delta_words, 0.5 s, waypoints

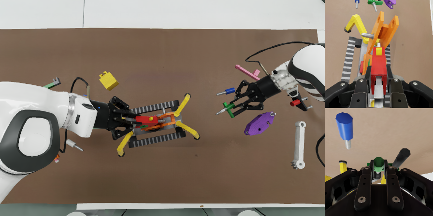R 304 683 96, -60 71 -37, 52 0 -85, 22. L -81 545 22, 71 70 -8, 21 -32 -93, 25. Camera 748, 0 99 11, 100 0 0

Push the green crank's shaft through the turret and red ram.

R right 0 close 22 L left 1 down 1 near 9 tipaway 12 tipleft 3 close 25
